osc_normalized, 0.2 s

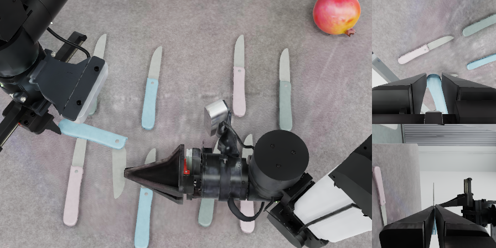R 201 39 128, 6 100 -2, 0 2 100, 1. L 271 135 137, -9 -14 -99, 86 -51 0, 20. Camera 2 -15 723, 41 -2 -91, -1 -100 2

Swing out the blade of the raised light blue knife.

[-0.048, 0.042, -0.003, 0.004, 0.002, 0.203, 1.00, -0.005, 0.043, -0.003, 0.001, 0.000, -0.214, 1.00]
